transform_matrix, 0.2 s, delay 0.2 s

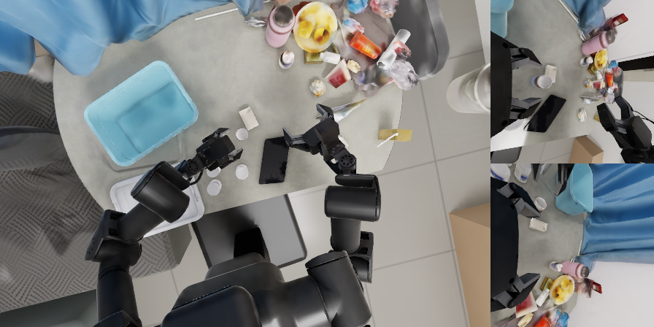R 357 -320 223, 78 23 -58, 28 -96 -1, 107. L 348 -117 166, 16 -66 -74, -97 -25 1, 64. Camera 350 -144 1054, -9 1 -100, -33 -94 2
right matrix: 0.561 0.279 0.779 0.357 0.155 -0.960 0.233 -0.320 0.813 -0.010 -0.582 0.223; gripper: 0.107
left matrix: 0.187 -0.969 0.160 0.348 -0.713 -0.246 -0.656 -0.117 0.675 0.009 -0.738 0.166; gripper: 0.064

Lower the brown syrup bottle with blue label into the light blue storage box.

left matrix: 0.181 -0.971 0.154 0.351 -0.718 -0.237 -0.655 -0.131 0.672 0.008 -0.740 0.158
